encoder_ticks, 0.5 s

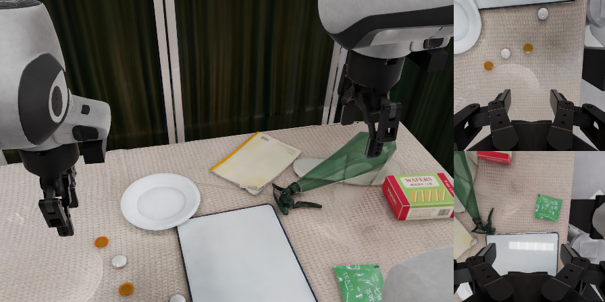R joints 0 -41 0 -155 0 113 45, 321 -246 310, -2 -1 -100, -100 -1 2, 85. L joints -2 -35 -3 -163 -1 128 43, 322 224 228, -1 3 -100, -100 4 1, 52. Camera -184 72 726, 77 -15 -62, -20 -98 0
2053,1580,2053,287,2046,3329,2560,85,2025,1648,2008,188,2039,3500,2534,52

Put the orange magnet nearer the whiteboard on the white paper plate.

2053,1580,2053,287,2046,3329,2560,85,2002,1794,1977,142,2004,3689,2479,52
